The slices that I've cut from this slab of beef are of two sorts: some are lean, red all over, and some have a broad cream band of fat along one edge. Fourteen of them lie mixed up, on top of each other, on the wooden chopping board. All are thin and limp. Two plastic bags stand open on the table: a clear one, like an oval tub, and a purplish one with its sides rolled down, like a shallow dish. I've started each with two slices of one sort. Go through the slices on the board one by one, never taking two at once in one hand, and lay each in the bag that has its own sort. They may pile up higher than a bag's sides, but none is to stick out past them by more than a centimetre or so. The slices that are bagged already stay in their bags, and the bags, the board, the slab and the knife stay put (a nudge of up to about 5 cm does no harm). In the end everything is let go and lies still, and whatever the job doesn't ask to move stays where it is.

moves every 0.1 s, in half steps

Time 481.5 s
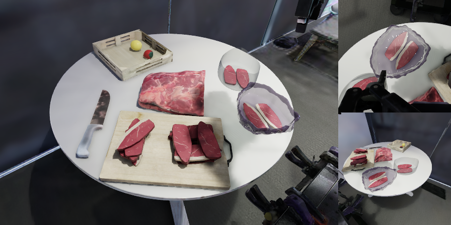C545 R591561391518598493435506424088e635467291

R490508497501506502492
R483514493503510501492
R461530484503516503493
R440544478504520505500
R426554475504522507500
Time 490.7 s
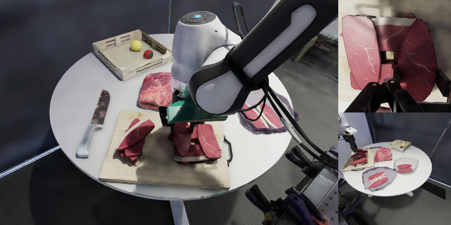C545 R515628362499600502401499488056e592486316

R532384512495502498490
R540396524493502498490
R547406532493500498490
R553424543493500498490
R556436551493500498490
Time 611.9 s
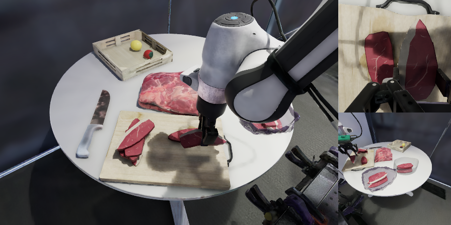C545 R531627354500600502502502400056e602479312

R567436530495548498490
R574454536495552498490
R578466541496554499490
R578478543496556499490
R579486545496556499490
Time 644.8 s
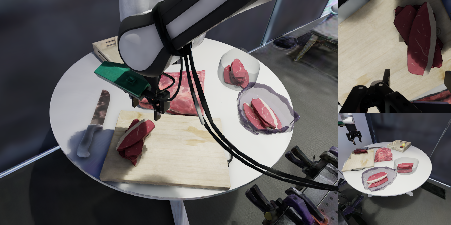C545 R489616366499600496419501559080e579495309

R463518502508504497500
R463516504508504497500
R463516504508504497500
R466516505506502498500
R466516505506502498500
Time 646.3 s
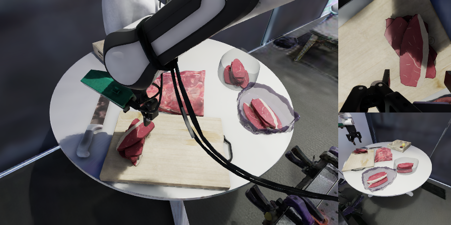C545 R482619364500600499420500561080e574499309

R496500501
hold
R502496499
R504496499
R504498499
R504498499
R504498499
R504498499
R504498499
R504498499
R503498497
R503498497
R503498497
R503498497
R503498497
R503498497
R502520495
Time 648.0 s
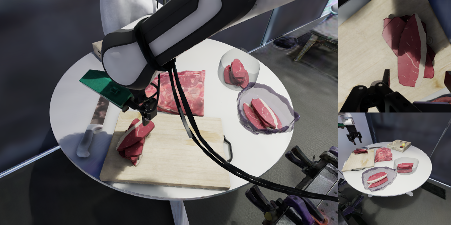C545 R482619364500600500421500561080e574500309

R500542494
R496540495
R489550499
R484556503501502504500
R481558507502504506500
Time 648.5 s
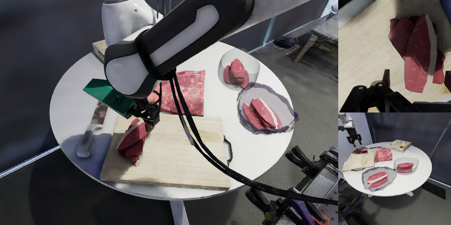C545 R484625362503600498420503560080e573501309

R479548507502504506500
R477544508502504506500
R475538508503502508500
R474536509503502508500
R475536508503502508500
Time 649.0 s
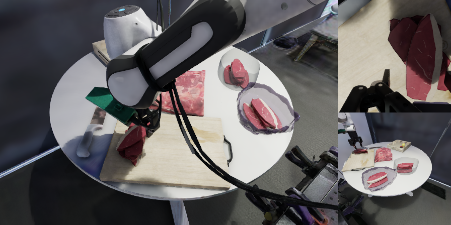C545 R484630362503600499421503561080e571504310

R475538508500502506500
R476538510500502506500
R474536511501504508500
R472530512501504508500
R472524510501502508500
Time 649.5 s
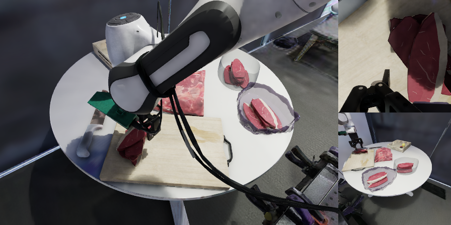C545 R485633362503600499421503561080e570505310

R471518508501502508500
R471516508501502508500
R472516510501502508500
R472516510501502508500
R475516508500502506500
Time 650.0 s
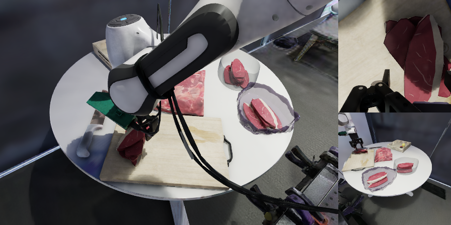C545 R483634363501600499421502561080e570506311

R483514506
R491508503
R494502502
hold
R500496500
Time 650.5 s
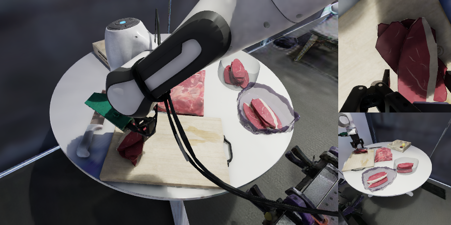C545 R481636363500600499422500562080e569508311

R504496499
R506498498
R506498498
R505498496
R505498496
R505498496
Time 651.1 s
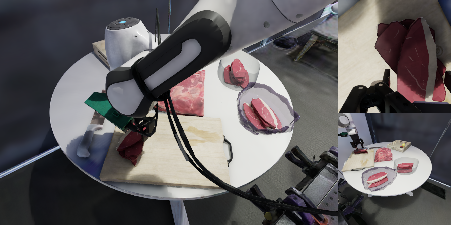C545 R481636364500600499421500561080e569508311

R505498496
R506498498
R506498498
R506498498
R506498498
R506498498
R504496499
R502496499
R502496499
R502496499
R502496499
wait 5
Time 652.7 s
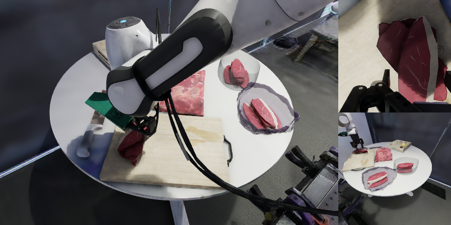C545 R481635363500600499421500561080e569508311

R502500499500500500460
R502500499500500500460
R500500500500500500460
R500500500500500500461
R500500500500500500471
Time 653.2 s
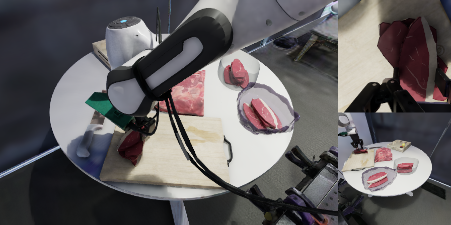C545 R481635363500600499421500561056e569508311

R500500500500500500471
R500488500500500500471
R500478500
R507450502
R514426504
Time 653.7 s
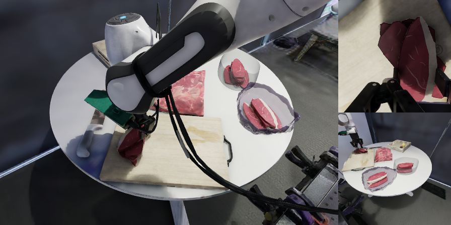C545 R481632363499600499421500561056e570506311

R531412510
R548408515
R568422519501496497490
R582436523503492497490
R593456525503488497490
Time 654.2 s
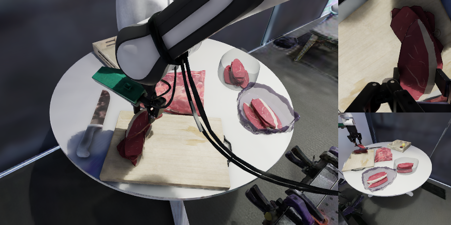C545 R490618366499600497420501560056e578495310

R600470527504484499490
R602482531504478499490
R600488533506474500490
R595492537509472501490
R593494536510470503490
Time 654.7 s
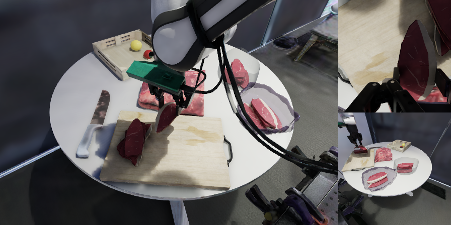C545 R508616371501600495413504549056e587487310

R591492536510470503490
R591492536508470504490
R591490538508470504490
R590490541508470504490
R590490541510472503490
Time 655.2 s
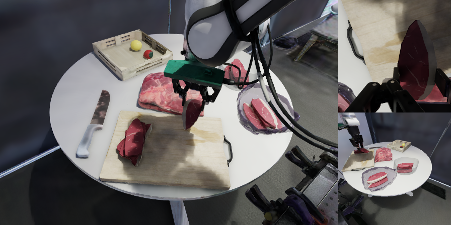C545 R526616376501600495405503532056e596482311

R588490541510472503490
R588490540510470503490
R586490540510470503490
R586490542510470503490
R587490544510470503490
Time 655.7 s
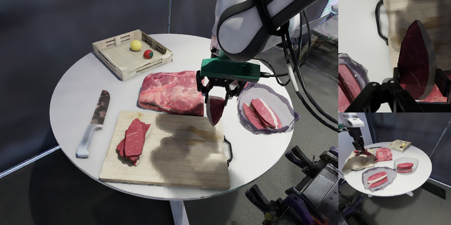C545 R543616380501600495401502515056e604478312

R587490544510470503490
R588488546510470503490
R588488546510470503490
R588488546510470503490
R588488546511470502490
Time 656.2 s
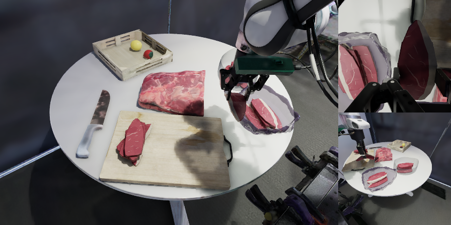C545 R561616385501600494400500497056e611475312

R588488546511470501490
R588490548511472501490
R587490548511474501490
R587494550511478501490
R587498550511480501490
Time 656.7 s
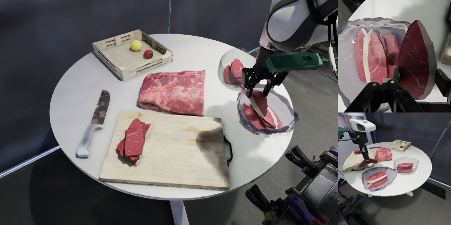C545 R578616390501600495402500482056e616474312

R585510549509486501490
R583522550509490501490
R569542546509494501490
R558560546509496501490
R538574542508498499490
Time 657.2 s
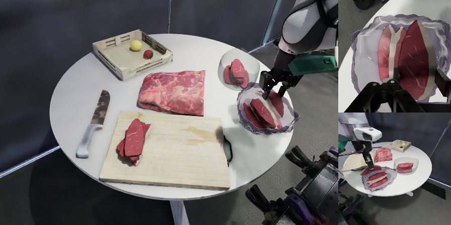C545 R593622394500600495403499477056e618474316

R522578539510498499490
R509574537510500499490
R502554535508500499490
R497544535508500499490
R496536537508500499490
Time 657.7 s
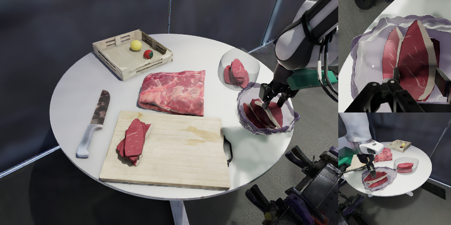C545 R596633393500600495403499476056e614479323

R495532540508500499490
R493530541508500499490
R493530542508500499490
R493528542508500499490
R493528542508500499490
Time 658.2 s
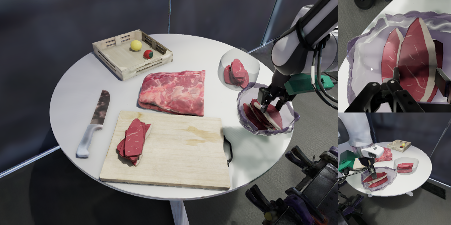C545 R596636393500600495403499476056e612481325

R495530542508500499490
R495524540508500499490
R495518540508500499490
R493514541508500499490
R493510541509500501490
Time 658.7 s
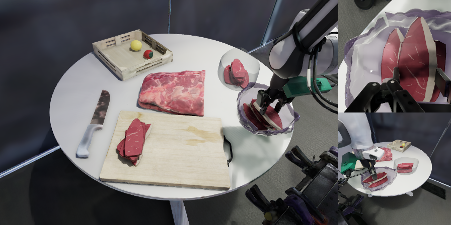C545 R596639393501600495403500476056e611482327

R493508541509500501490
R495508534506500500490
R497508522
R498506511
R499502504
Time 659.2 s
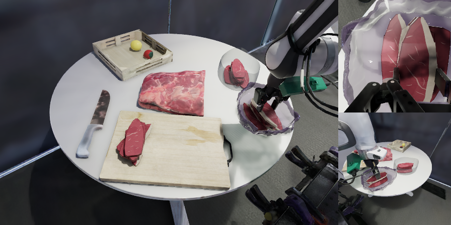C545 R595640399501600499403500476056e610484330

hold
R501496497
R501496497
R501496497
R501496497
R501496497
R501496497
R501496497
R501496497
R501496497
R501496497
R501496497
R501496496
R501496496
R501498496
R501498496
R501500496
R501500496
hold
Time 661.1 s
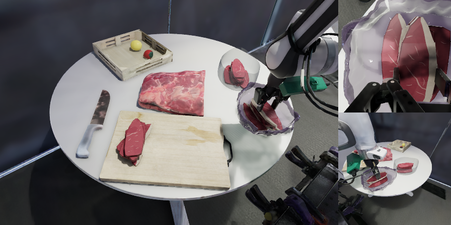C545 R595640399500600499403500477056e610484329

hold
hold
hold
hold
R498500501500500500524
R498500501500500500524
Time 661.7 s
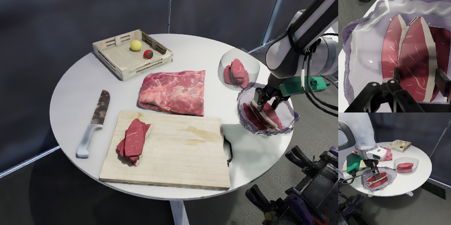C545 R595640398500600499403500477060e610484329

R498500501500500500524
R498500501500500500516
R500500500500500500506
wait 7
R500488500
R500478500
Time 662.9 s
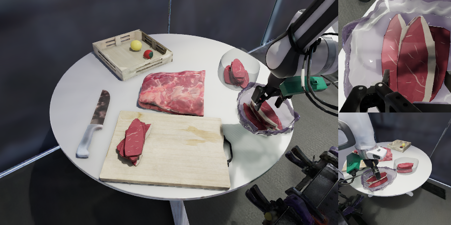C545 R595639399500600499403500477080e610483329

R497450499
R496426495
R488410489
R479402482
R464410474
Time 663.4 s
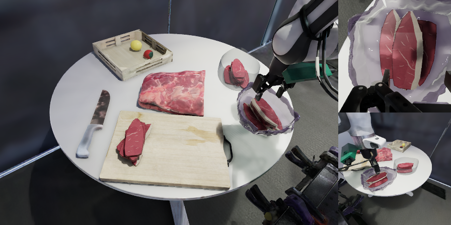C545 R592627399500600500403500475080e614478321

R454420469
R441440465
R435456465
R429474465497504497500
R425486467497506497500
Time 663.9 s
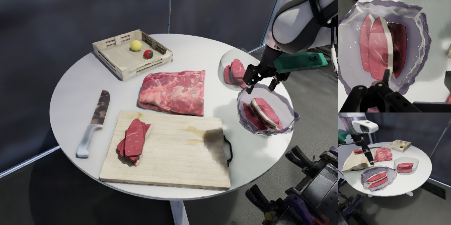C545 R578617394498600500403498476080e617474313

R421494468496508495500
R419498473498508494500
R416498478498508494500
R415500481498508494500
R414504483498508494500
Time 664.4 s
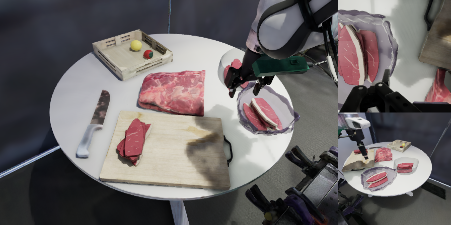C545 R562615386497600500402498479080e613474310

R414508485497508492500
R413512488497508492500
R413514488497508492500
R411516488497508492500
R411516488497508492500
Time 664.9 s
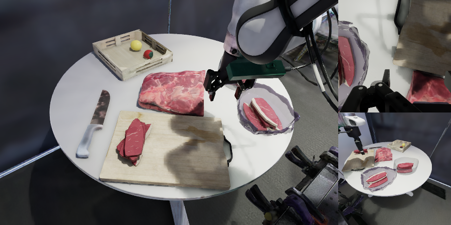C545 R546614381497600500402497482080e608475310

R409516489497508492500
R409516489497508492500
R407516488497508492500
R407516488497508492500
R406516486499510492500
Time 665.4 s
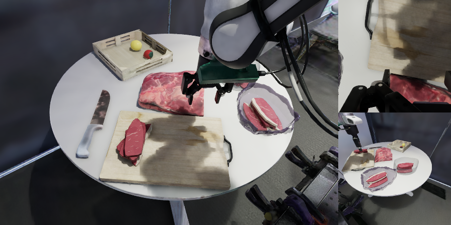C545 R529614376497600499401497485080e601478310

R406518486499510492500
R406518486499508492500
R407520488499508492500
R407520488499508492500
R407520488499508492500
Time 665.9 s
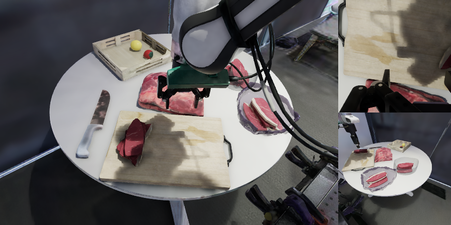C545 R512614370497600499401497489080e594482310

R405522488499508492500
R405522488500508494500
R404524486500508494500
R404526486499508492500
R430526494499506492500
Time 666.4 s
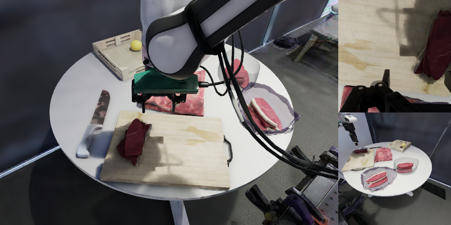C545 R496614365497600499400497492080e586488310

R435528497499506492500
R442530497501506491500
R444528496502506493500
R454526497502504493500
R461530499500504494500
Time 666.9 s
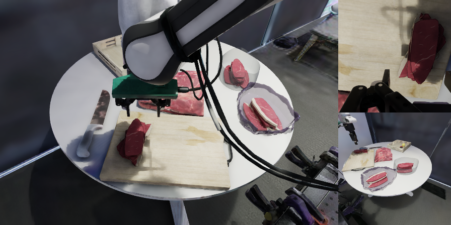C545 R486615363497600499400497493080e581493310

R469532502499502492500
R473534503499502492500
R475534502499504492500
R475532500500504494500
R476532498500504494500
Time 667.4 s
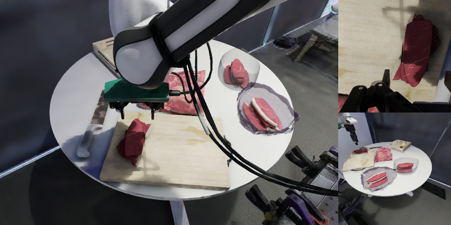C545 R483617362497600499400497494080e578496311

R476530498500502494500
R480530498500502494500
R485526501500502494500
R490524501500504494500
R492520503500504494500
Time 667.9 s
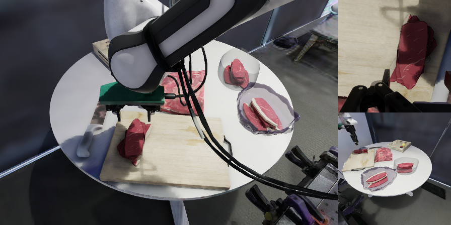C545 R480619362497600499400497493080e576498311

R494520502500504494500
R494520502500502494500
R496520501499502492500
R494518502500502494500
R495514504
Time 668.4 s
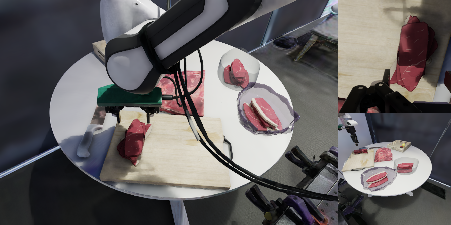C545 R480621362500600498400500495080e575500312

R497508503
hold
R503496501
R503494501
R504496501
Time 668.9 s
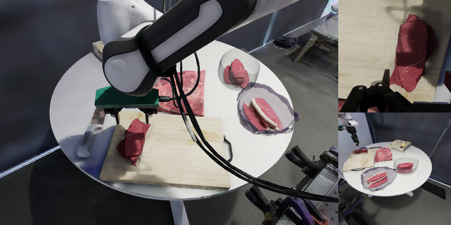C545 R479622362500600499400500495080e574501312

R504496501
R504498501
R504498501
R504498501
R504498499
R504498499
R504498499
R504498499
R503498497
R503498497
R503498497
R503498497
R504518494
R504540492
R501556491
R494562494
R484562497504502505500
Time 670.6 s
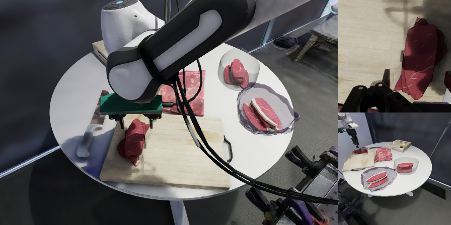C545 R482627361503600498400503495080e573502312

R481550500504502505500
R480544503504502505500
R479538505502502506500
R479536505502502506500
R477536508503502508500
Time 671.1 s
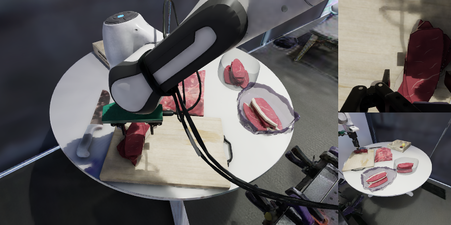C545 R483632360503600498400503495080e572504312

R477536506503502508500
R477538506503502508500
R477536506502502506500
R477530506502502506500
R476524504502502506500
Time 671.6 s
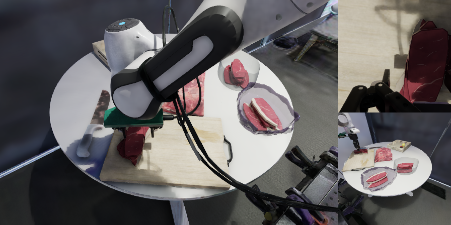C545 R483635360504600498400503495080e571506313

R474518505503502508500
R472516505503502508500
R475518507503502508500
R475518507502502506500
R479516505
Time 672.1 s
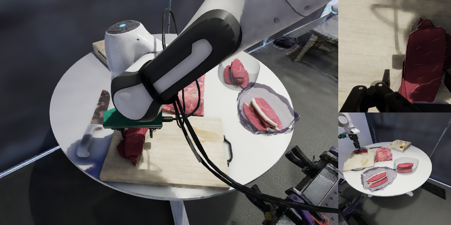C545 R482636360502600499400502495080e570507313

R482512504
R486506503
R492502501
hold
hold
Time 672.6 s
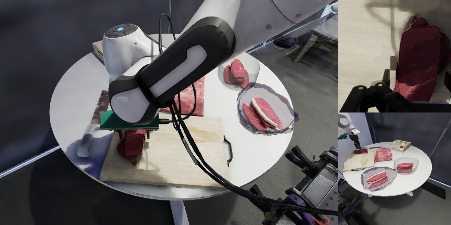C545 R479638361501600500400501495080e569509313

hold
R504498499
R504498499
R504498499
R504498499
R504498499
R504498499
R504498499
R504498499
R504498499
R504498499
R504498499
R504498499
R504498499500500500460
R504498499500500500460
